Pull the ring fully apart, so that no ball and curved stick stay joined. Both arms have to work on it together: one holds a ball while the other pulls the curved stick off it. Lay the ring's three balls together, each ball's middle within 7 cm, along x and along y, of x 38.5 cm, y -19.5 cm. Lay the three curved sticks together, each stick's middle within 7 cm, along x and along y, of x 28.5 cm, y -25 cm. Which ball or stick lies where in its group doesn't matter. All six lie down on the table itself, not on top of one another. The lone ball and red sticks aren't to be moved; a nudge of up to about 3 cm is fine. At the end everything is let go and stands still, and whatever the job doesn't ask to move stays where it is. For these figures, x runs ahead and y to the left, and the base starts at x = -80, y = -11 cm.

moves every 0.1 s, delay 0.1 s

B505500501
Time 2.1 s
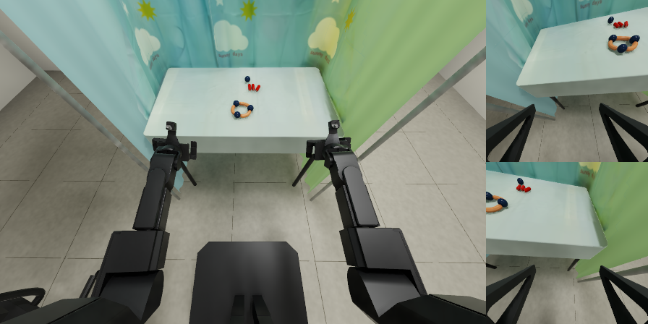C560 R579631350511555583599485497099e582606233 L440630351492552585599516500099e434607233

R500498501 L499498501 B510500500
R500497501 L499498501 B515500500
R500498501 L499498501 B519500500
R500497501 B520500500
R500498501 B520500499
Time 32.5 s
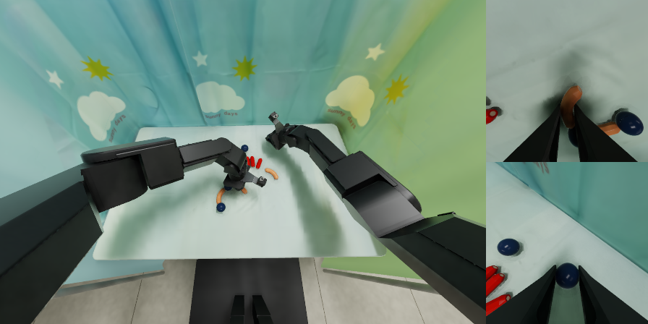C560 R531648371455570555573494568033e585587279 L498655312505599488465491407024e434570294

R503517501 L503490506500499496500
R500507501 L502484507499499493500
R497501501 L501479507498498490500
R497501499500500500526 L498475509498495488500
R498500499500500500526 L498473511497492486500
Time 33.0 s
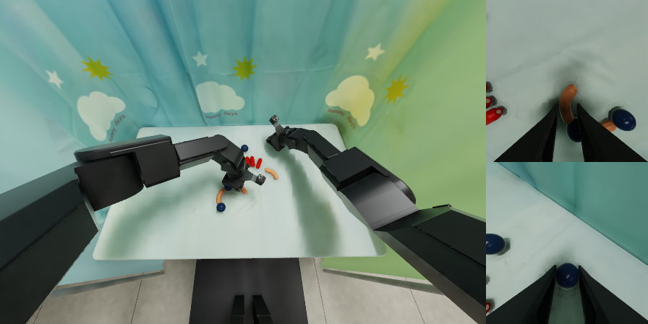C560 R532653372455571554574495567036e583585283 L499652311514598484464490407029e431569294

R499493496500499500520 L495478510499485490500
R500485495 L491485509501479495500e471506480
R503469492 L489489501500479495524e471511475
R510459491 L491495491497478495525
R499465480504500502500 L490494494498478496515
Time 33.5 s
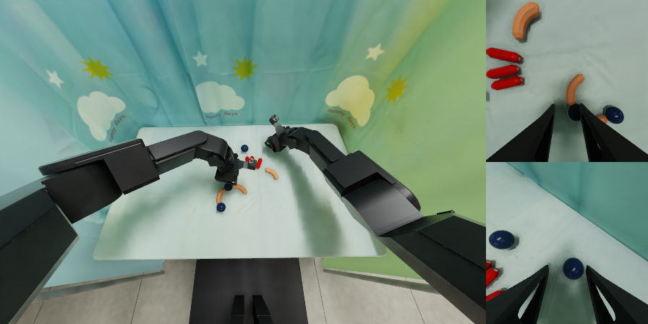C560 R533649368457574551573496568058e585588278 L494645315529595490491492401044e419570287

R483476467504499503500e505523460 L491490499500479496500
R467487449502496504500e498528451 L491490497499479496500
R464489442502497504500 L491492495499479495500
R464483444503497504481 L492493496499482496500
R465480446503497504481 L492492496498483496500
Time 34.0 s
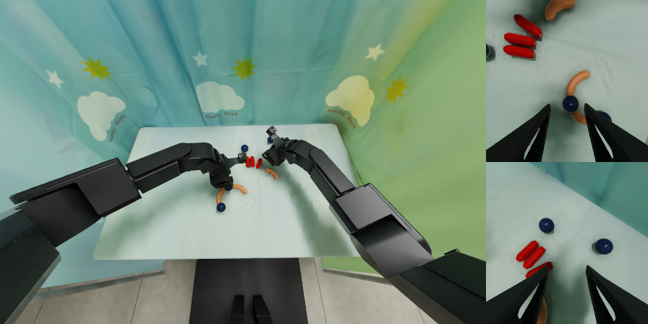C560 R526645347455574550572497569054e589598258 L489643314534594501528491404052e410574276

R465483446503496504489 L495493499499485496500
R464487443502496505500 L495496497499488497500
R464491442501496504500 L497503497499492498500
R466491444501496504500 L500507498499496498500
R471493458501496504500 L500507500500497499500
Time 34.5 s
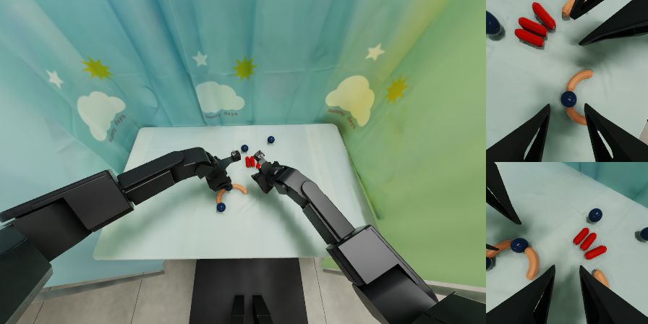C560 R513644320451573548570500572037e587604238 L487643313537593506544488411052e406576269

R476496469502497503500 L499507501500497500500
R485501487 L501504499
R488502498 L502502499
R494502501 L502501500
R498503499 L502501500
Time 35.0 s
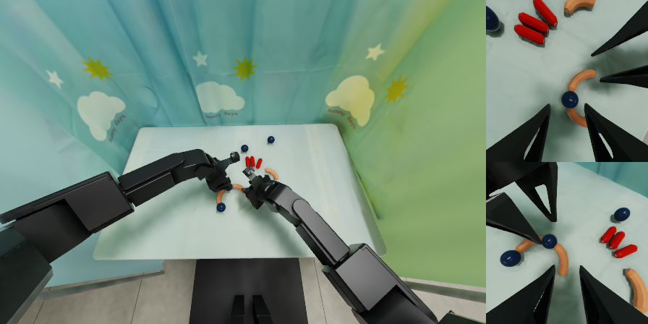C560 R505645310447571547567501574037e584606230 L487644314537593507545488412052e406577269

L502501500
L502500499
hold
hold
hold
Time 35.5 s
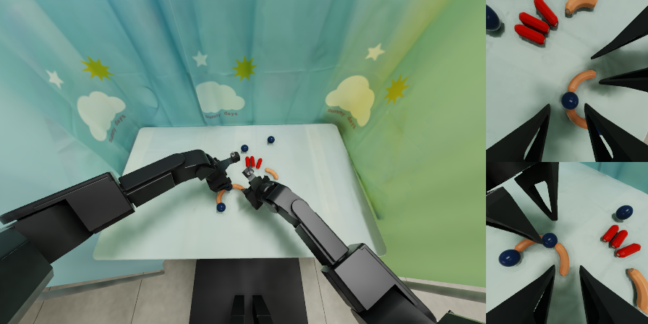C560 R505646309447571547567501574037e583606230 L487645314537593507546488412052e407577269

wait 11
R497505500 L502506497
R494512500 L504512495
R492520501 L504519495499501501500
R494524504 L502522497499501503500
R498519506 L498519499499500503500
R501514504 L498514499
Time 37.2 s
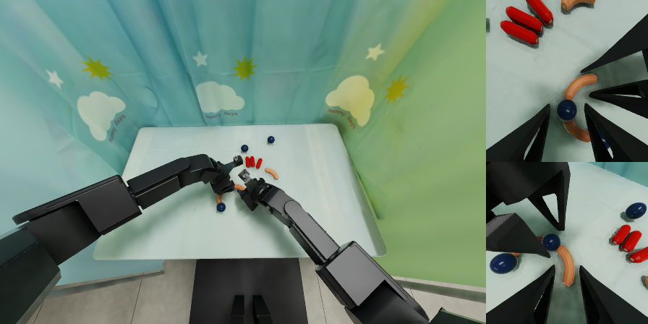C560 R501651310446570548567501574037e580606231 L490650313538592507546487412052e410580269

R502509501499501499493 L495510499499500502493
R502506501499501499493 L496507499500500502493
R501503501499500500473 L498504499500501502472
R501503501499500499478 L498503498500501502477
R503503501499500499489 L498503499500501501488
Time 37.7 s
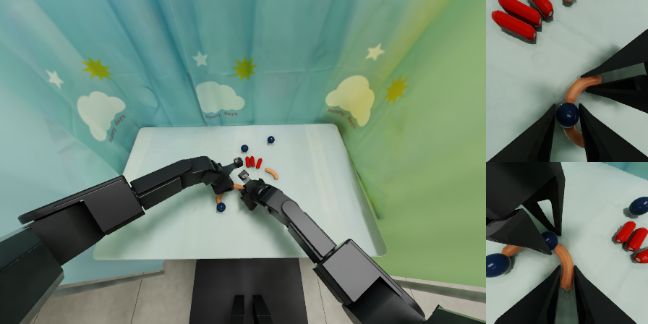C560 R501654311447570548568501574020e580607232 L490653313538592506547487413034e411580269

R502502501500500500490 L498503499500501501490
R506500503500500500490 L498503499500501502490
R511499503 L498502499500500501490
R519489506 L498502499
R528479508 L498502499
R542468521502504499490 L497498499
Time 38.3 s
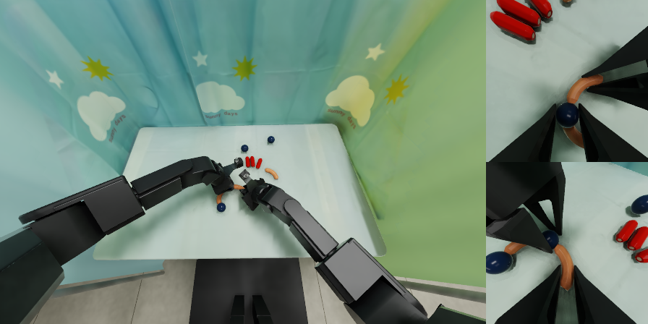C560 R502653310446571545566503575020e582606233 L490653313538592506546487412033e411580269

R550463532503506499490 L495493500
R550472539504508500490 L500492501500506501490
R552483543504510500490 L503491503501511500490
R556495539501511499490 L508492508501521500490
R558502537500512498490 L512492514502530500490
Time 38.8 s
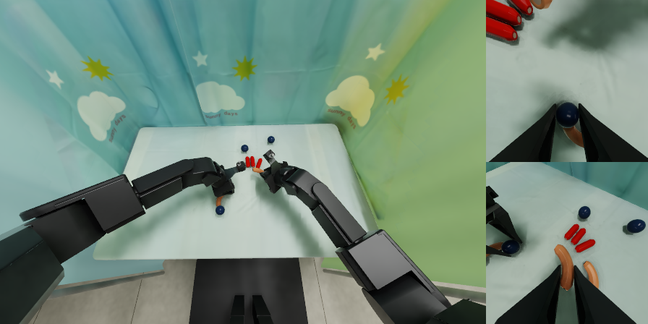C560 R523642325451570552574502567020e592602236 L491653309537593499534485407033e412579272

R553508533500510498490 L516492518503533500490
R545512528500508499490 L517493515503533500490
R532521518499505499490 L512498511502528501490
R522528509498503499490 L510500509501522501490
R514525503498502499490 L506500509501515500490e520494515
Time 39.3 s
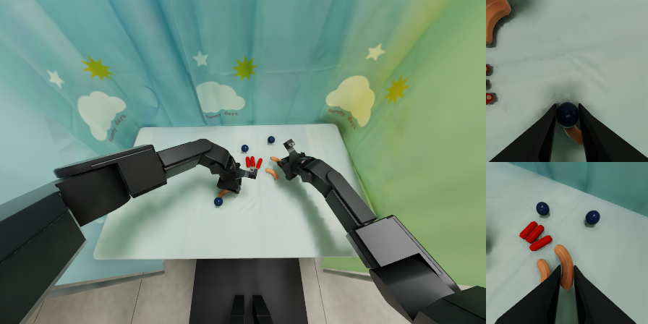C560 R540648338458569558581501558020e596600242 L498653309532593479477486404033e424572288

R510518501 L504499509501509500490e514496509
R505508501 L502498508501502500514
R502502501 L501497508502499500513
R501500500500500499520 L500491507501499500510
R501500500500500499520 L500485506
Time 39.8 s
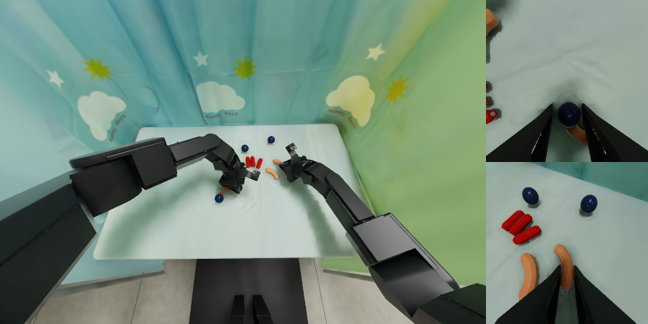C560 R543654338459570558582501557021e596599243 L499653310528593476466487407044e429571292

R502493497500500500516 L498477507501495498500
R503486494 L495471510502491497500
R507471491 L488476509503482499500
R511461488 L487483506504475500500
R498468486503494501500 L489489494502475499494
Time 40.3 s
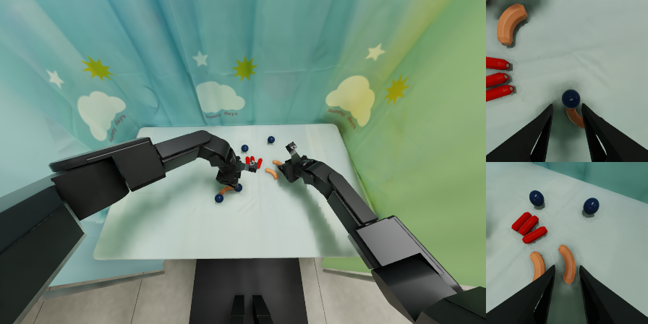C560 R543649335459572556582502557037e597599241 L496647314530594484486488402044e422570288

R477478485504488503500 L490491490501476499494
R462487480503484504500 L492487497503475499500
R453490474502482504500 L492485499503475499500
R454490475502480504516 L491486497502476499500
R454490477503478505516 L491487496502477499500
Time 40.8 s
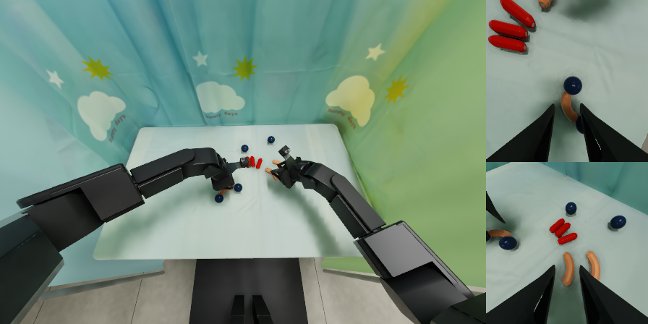C560 R531643325444568547566503575040e600598240 L489646312529596502533492406039e411577274

R458491481504476506510 L492487498503480499500e491513472
R462493484504475505500 L493488500503483499500e494512475
R469500485502476503500 L497495501502487498500
R472503484501478503500 L499501503502492499500
R476508489501484502500 L500503504502496499500
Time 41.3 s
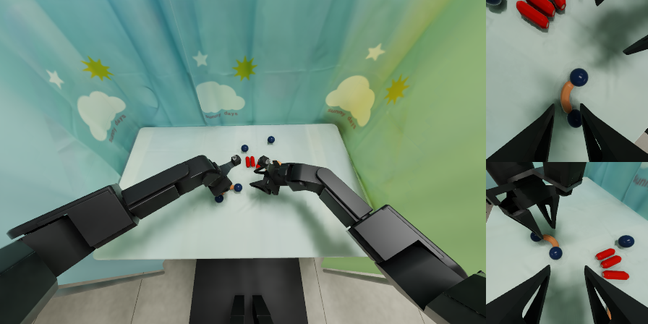C560 R509639314421558520527503596052e599596250 L485645310525596511560494420039e408582263

R479512493501489501500 L503502505
R486514496499495500500 L501500505
R492513500 L500498504
R498508501 L501497504
R500503501 L501497504
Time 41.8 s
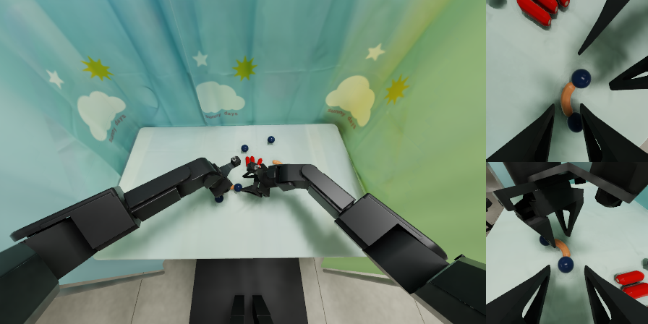C560 R501643311418556510513503599052e594596257 L485647310525596513561495421039e409583262

L501496504
L501496504
L501496504
L501497502
L501498501
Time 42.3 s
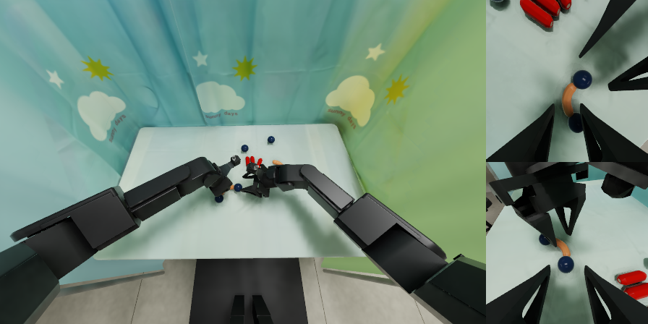C560 R501644311418557510514503599052e593596258 L485647311525596513562495421039e409583262

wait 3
R495506498 L499506499498500503500
R490512497500501500500 L497514497496500506500
R485518496 L498519497493500510500
R484520496 L497520499491500513500
R490518497 L500515502494501509500
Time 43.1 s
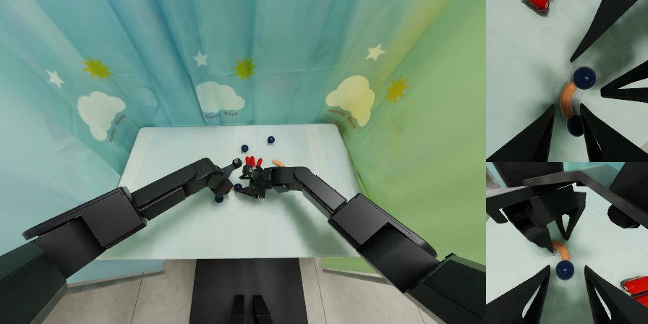C560 R497648312418556511515502599052e590597258 L485652308517598506563494422039e412585263

R496513500 L500508509498501506500
R500507501500501499494 L495504506499500504492
R501504500500500499494 L496502505500500503492
R499501498500500500472 L498500504500501501473
R500501498500500500476 L498500504500501501477
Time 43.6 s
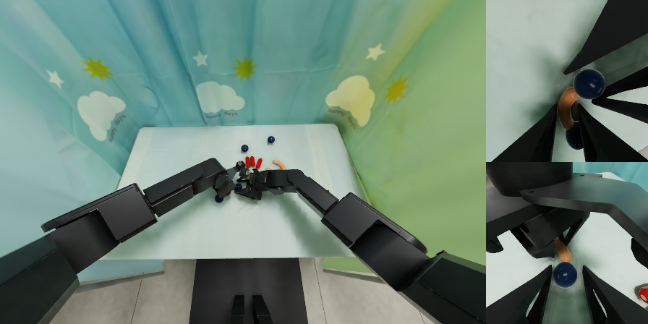C560 R495652312419557511515502599041e587598260 L485656309511599502563494423026e416586267

R499500498500500500488 L497498504501501502488e498492510
R500500498500500500490 L497498503501501502490e497491510
R499500498500500501490 L494495503500502501490
R500500499500500500490 L490493504500501500490
L488492505
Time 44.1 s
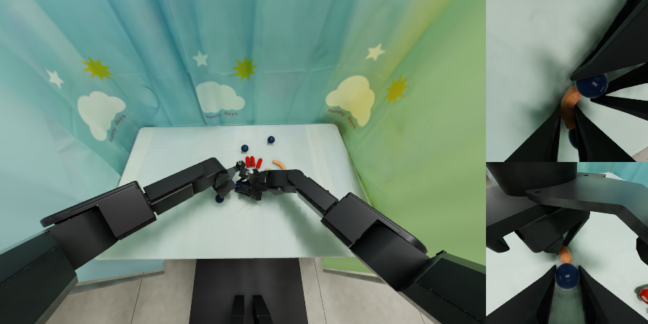C560 R495652312418557511515502599034e587598259 L485655309510599502563495423018e416585268

L486492506
R508492499 L489493506
R514484498 L490494507
R520471512500502500490 L490496507
R520462527500505501490 L490497507e495489509
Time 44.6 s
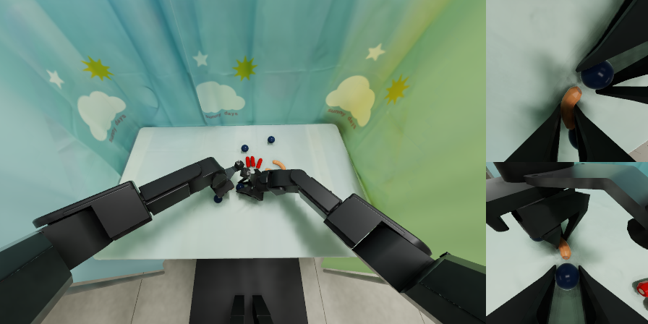C560 R498651311420559510516504599034e589598259 L484654309511599502562494421018e414584268

R516471542500513499490 L493496507e496489510
R515482549500520496490 L493496507
R513491544498522495490 L497497505500505501490
R506492539497522497490 L502497503500510501490
R507493539496522497490 L507497508500519501490
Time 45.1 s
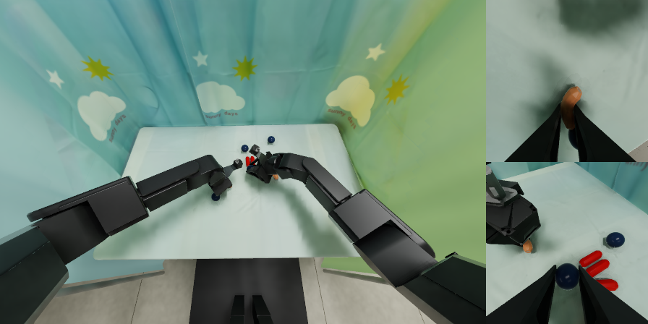C560 R508644330432567530544505590034e589597259 L482653310510599501558495419018e413581271

R509495540496522497490 L512498510500528501490
R511497540496522497490 L515500511501532501490
R512497543496522495490 L520500510501535500490
R512496543496522495490 L520501506500534501490
R510496542496522496490 L517502506501532502490
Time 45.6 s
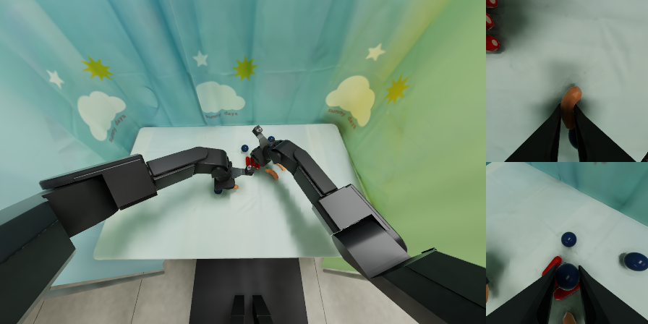C560 R514644349455576547576505564034e579599262 L489652312511599496505495400018e419574284

R510502537496518497490 L515504504501527501490
R509508532496514497490 L512506503500521501490
R509518522497509498490 L507505502500514502490
R505525513498503500490 L505503502500509501490
R504526503 L503501503501504500514
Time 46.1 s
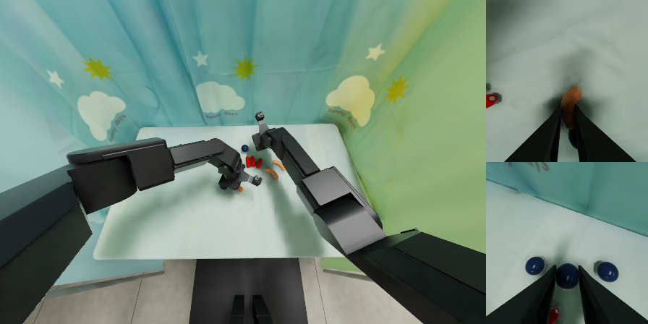C560 R518647365471579554590503544034e569596271 L495654313508599492466495406018e429569293

R504520500 L501499503501501501513
R499508501 L501495502500500499510
R497501502 L502491502499500497500
R498501500499500500526 L502483503497500491500
R498500499500500500526 L501475504496500486500
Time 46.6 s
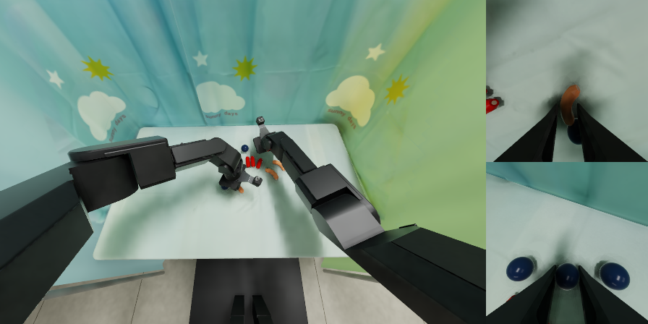C560 R519653365472581552590503543036e568595273 L496653312510599490463495407029e429568294

R499493498500500500520 L492475507496495483500
R499486496 L489478508495491481500
R501470495 L483486505495489481524
R504460493502500502500 L480491502495487481524e466503475
R499469478504497502500e517510476 L479496496494486482515e468506471
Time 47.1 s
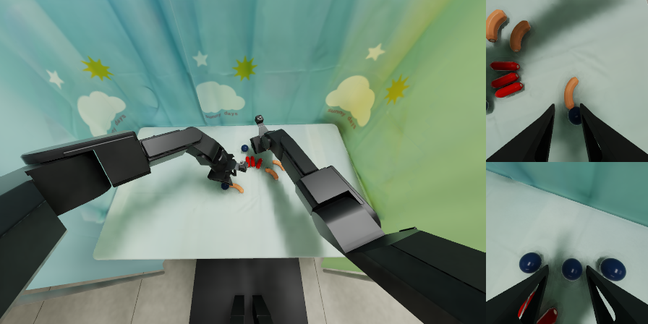C560 R519648362473583549590503544058e569597270 L492643315543589486472498404044e416564289

R491480464504493501500 L480498493493486482500
R479492443502488499500 L481496497494487483500
R473493436502487500500 L480496501495487484500
R473490436503487501481 L480500501495489486500
R475489439503487500481 L481503499495490489500
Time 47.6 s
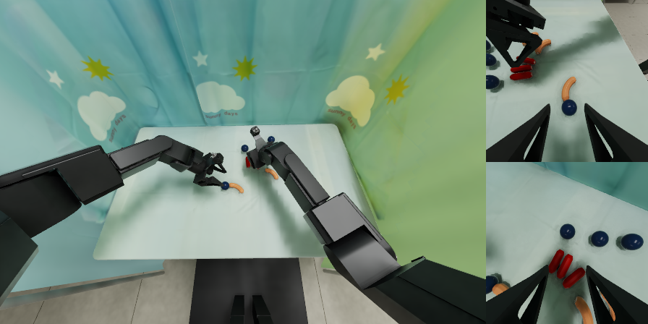C560 R512643340466582546583503555054e575603255 L484639314572568490491495401052e404565278

R476491440502488500489 L491509500497492493500
R475493440502488501500 L499514498498495496500
R479497450502490500500 L503515497
R483501459501491500500 L507511498
R489504480501495501500 L507506497
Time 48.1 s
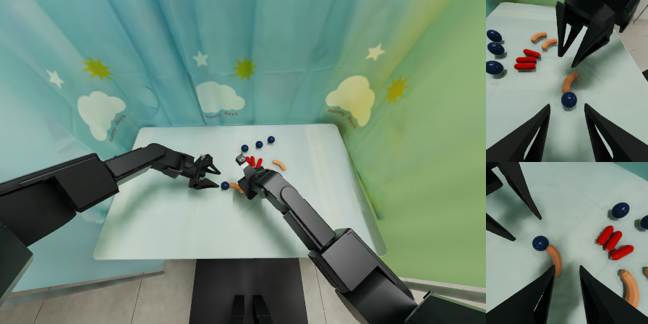C560 R502643313459582540572502569037e577606239 L480643315579562494499492400052e402567275

R495508495 L504505496
R500507500 L502504496
R501507498 L502504496
R500503498 L502504496
R500502498 L502504496
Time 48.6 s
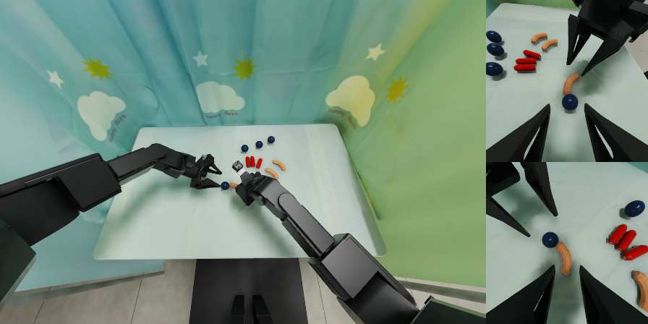C560 R500645310457581540570502571037e578607237 L481643315579561495499492400052e403568275

R500502498 L502503497
R499501498 L502501498
L502500499
hold
hold
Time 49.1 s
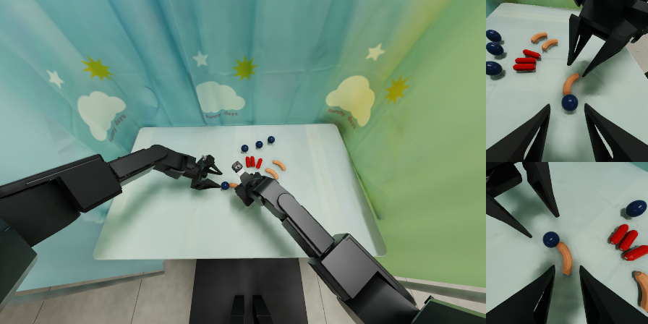C560 R500645310457581540570502571037e577607237 L481644315579561495500492400052e403568275

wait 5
R499506502500499499500 L505506498
R497513505500498499500 L510512496500501500500
R496518506 L514518493
R497518508500499499500 L513520495499502500500
R495514505 L506516498
R496510502 L501512501
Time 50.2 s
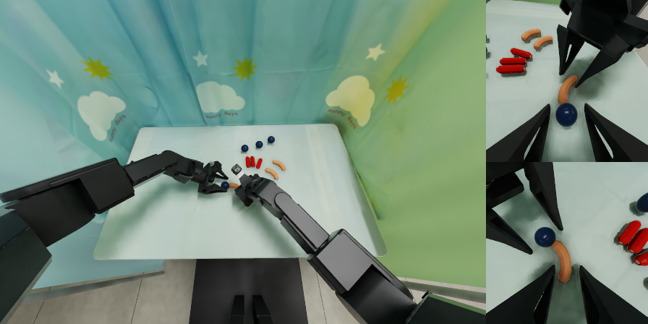C560 R499653311458582539568500573038e577606239 L487650312580560493497491400052e408572276

R496503502500499501493 L497506502500499501493
R497499503500499501493 L497503501500499501493
R497498503500500501473 L499501500500500500472
R498499502500500500478 L499500500500500500477
R498498501500500500489 L498501501500500500488
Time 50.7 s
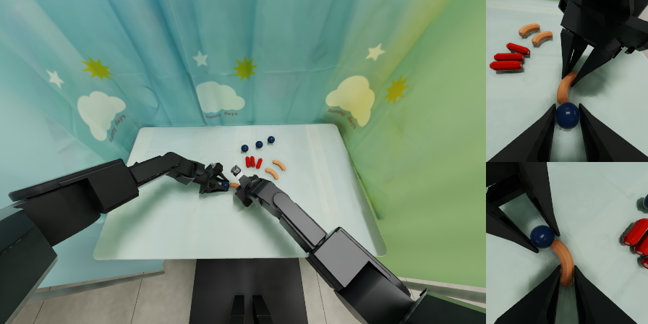C560 R499655312458582539568500573020e576606240 L487653313579560493498491400034e410573277

R498497501500500501490 L499500501500500500490
R502496502500500501490 L499501501500500501490
R506495503500500501490 L499500501500500501490
R516484506
R524474508
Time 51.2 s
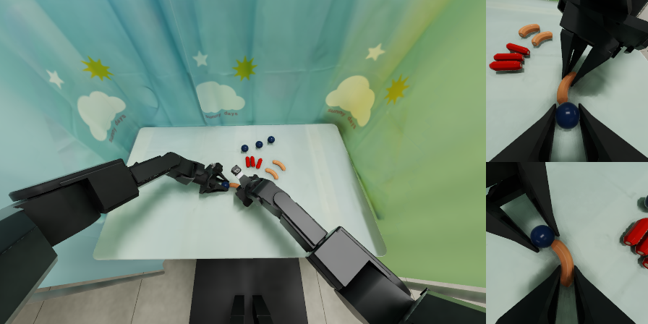C560 R499655311457582537567502574019e578606241 L487653312580560493498491400033e410573277

R538465522503503500490 L498500501
R546461533503505500490 L498500501
R550470543504508500490 L500490503
R552480548505510501490 L501480504
R555493543503510500490 L513469516501496500490
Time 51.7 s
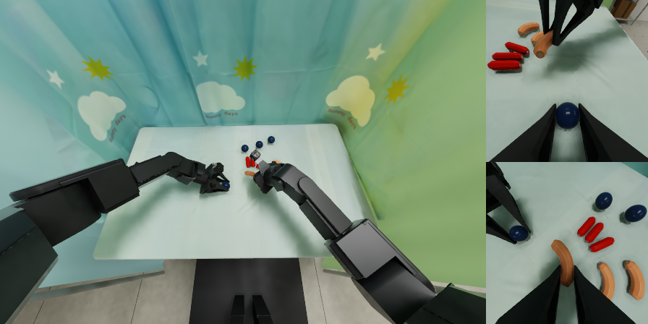C560 R517644322459582539571502570019e588603244 L488652312578562492498489401033e410573277

R560501540501511498490 L524462529502491500490
R561502539500511498490 L534471537503485501490
R558500540500511499490 L540481536502481502490
R552504536500510499490 L545486532500480501490
R547509531500508499490 L543492525499480502490
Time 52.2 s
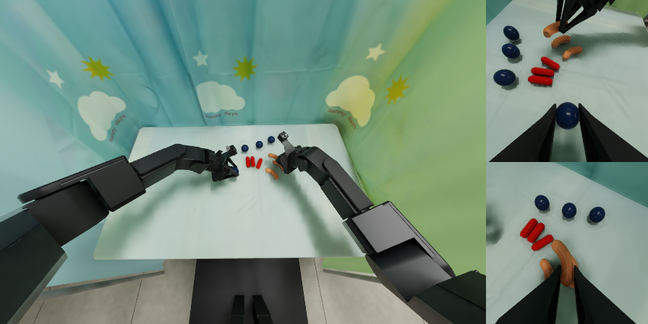C560 R540644340465581547581501559019e596598250 L498645326572569511525490404033e414576277

R532519518499505500490 L540492527499479503490e532525495
R523526511499504499490 L541489529499479502490e537523497
R513523504 L542488531500479501490
R508516501 L540491531500479502490
R501505501 L535494532499478503490
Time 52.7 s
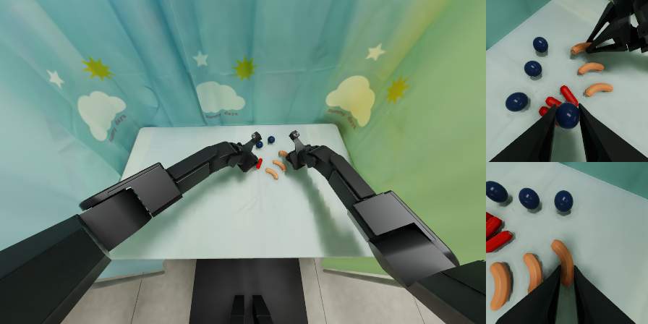C560 R552654347469582549585501553019e598595255 L517645340555576535561491421033e432586277

R498500502 L533497531498478504490
R497497503501499500521 L530500529499482504490
R498497503501499500521 L527502529500485503490
R500490500500500500516 L514509528501490502490
R502484498 L505516524501495501490
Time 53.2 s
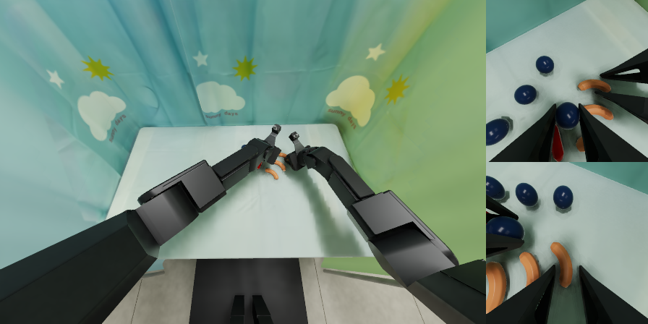C560 R552655347469582548584501554037e598595255 L534648350538580546582494443033e456589281

R503469496 L494518516500497501490
R506458494503500501500 L489513512
R509463488504504501500 L492501512
R505469484504509501500 L491501509
R499479483502507501512e495509473 L491501507500498501526
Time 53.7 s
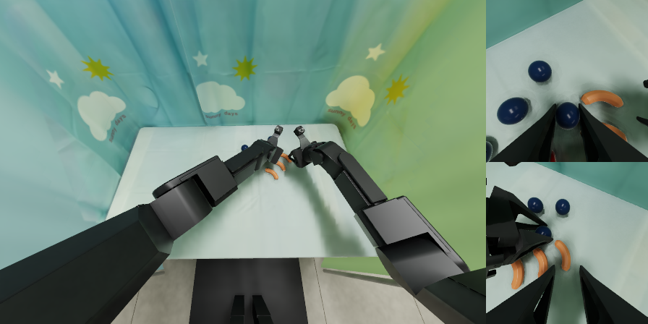C560 R554644343472583548587501549037e601595250 L536653354537580547583495444033e463587284

R497482487503504501512 L491500507500498501526
R497485497503502502508 L491492505500498500519
R499488501503501501500 L494481503
R501493501 L493468500
R500494500 L493460495
